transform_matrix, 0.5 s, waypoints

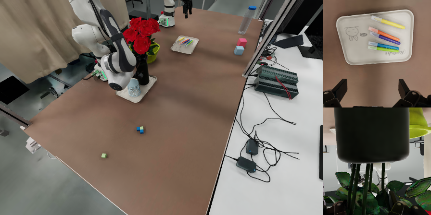R 286 -444 261, -24 97 -3, -97 -23 3, 65. L 358 198 267, 26 0 -97, -1 100 0, 88. Camera 820 -1090 765, -30 50 -81, 87 49 -2
right matrix: -0.021 -0.972 -0.235 0.286 -0.038 -0.234 0.971 -0.444 -0.999 0.029 -0.032 0.261; gripper: 0.065
left matrix: -0.966 -0.013 0.260 0.358 -0.013 1.000 0.004 0.198 -0.260 0.001 -0.966 0.267; gripper: 0.088

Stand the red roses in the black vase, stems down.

right matrix: -0.002 -0.961 -0.275 0.276 -0.017 -0.275 0.961 -0.442 -1.000 0.006 -0.016 0.227; gripper: 0.025
left matrix: -0.965 -0.013 0.261 0.358 -0.012 1.000 0.004 0.198 -0.261 0.001 -0.965 0.267; gripper: 0.089
